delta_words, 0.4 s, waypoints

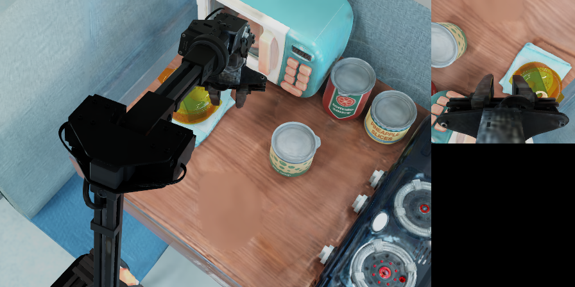R 18 791 433, 0 100 0, -100 1 9, 25. Camera 900, 0 91 41, 100 0 0

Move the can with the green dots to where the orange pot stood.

R right 67 down 17 near 44 tipaway 1 cw 2 close 1
